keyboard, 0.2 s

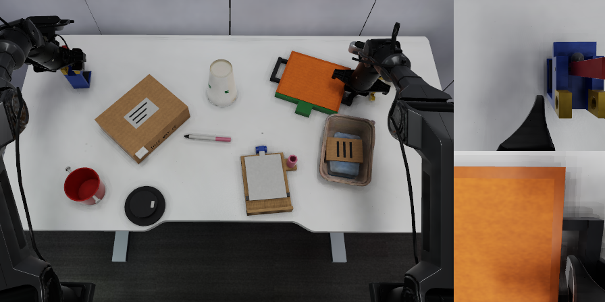R 339 843 529, 5 99 15, 93 1 -36, 11. L -427 763 565, -1 93 36, 100 0 5, 65. Camera 857, -1 92 39, 100 1 0

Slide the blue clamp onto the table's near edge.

R> x11 L> f7 w2
